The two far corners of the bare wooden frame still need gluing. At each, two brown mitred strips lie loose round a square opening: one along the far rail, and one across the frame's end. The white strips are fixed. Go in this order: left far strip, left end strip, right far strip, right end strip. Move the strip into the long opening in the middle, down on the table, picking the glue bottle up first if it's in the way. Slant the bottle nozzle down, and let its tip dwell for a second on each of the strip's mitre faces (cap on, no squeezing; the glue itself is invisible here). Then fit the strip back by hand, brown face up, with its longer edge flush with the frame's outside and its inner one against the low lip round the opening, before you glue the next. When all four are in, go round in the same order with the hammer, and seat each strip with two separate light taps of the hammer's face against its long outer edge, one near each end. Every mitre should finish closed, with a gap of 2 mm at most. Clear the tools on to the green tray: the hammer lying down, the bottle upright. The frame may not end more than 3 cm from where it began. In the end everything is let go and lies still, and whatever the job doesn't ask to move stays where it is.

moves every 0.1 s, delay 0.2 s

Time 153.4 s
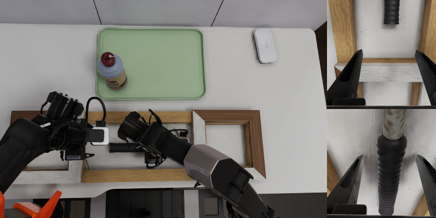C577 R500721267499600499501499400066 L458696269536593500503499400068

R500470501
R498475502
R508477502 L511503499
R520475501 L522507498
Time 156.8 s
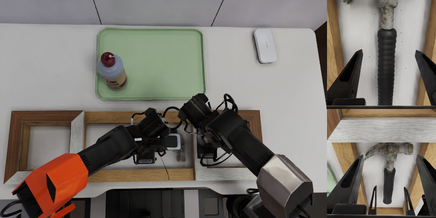C577 R535698269499600499500499400066 L503710266535594500503499400068

L503524499
L502520499
L502517499
L501510499500501500460
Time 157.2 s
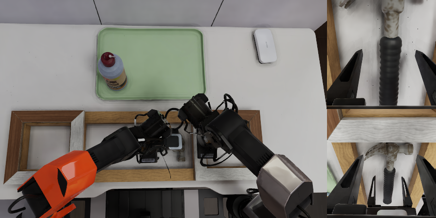C577 R535698269499600499500499400066 L505718267536593500503499400068

L499504499500501500460
L499501499500500500460
L500500500500500500465
L500500500500500500469
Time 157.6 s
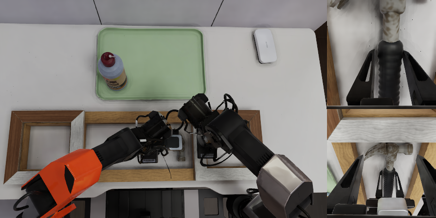C577 R535698269499600499500499400066 L505721266536593500503499400034

L499500500500500500469
L499500500500500500469
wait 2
L499489500
L498478499
L499469500
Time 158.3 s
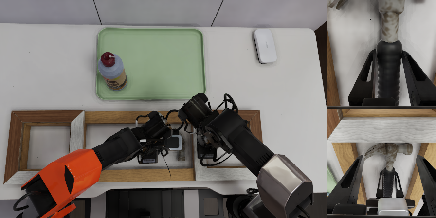C577 R535698269499600499500499400066 L505721266535594500503499400032

L503460502502500497490
L504460502502500496490
L503464501502500497490
L503477501502500497490
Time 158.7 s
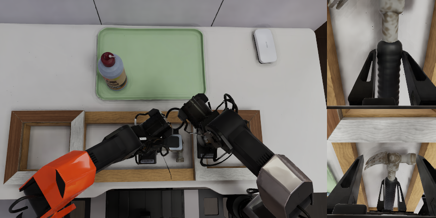C577 R535698269499600499500499400066 L503714265532595498503497400032

L503486501502500497490
L502492500
L502492500
L502492500
